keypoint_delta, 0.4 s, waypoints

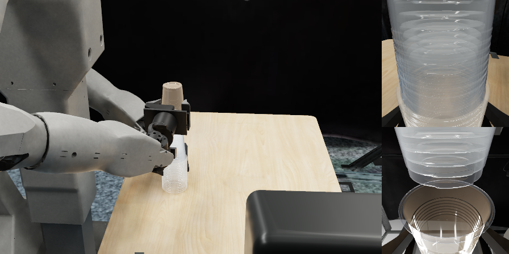R -46 511 1148, 17 -10 98, -99 0 17, 62. L -44 704 1149, 34 7 -94, -94 0 -34, 69. Camera 760, 0 45 89, 100 0 0

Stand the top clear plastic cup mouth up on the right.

R501498500486538506514461493 L500500500509500503491500497
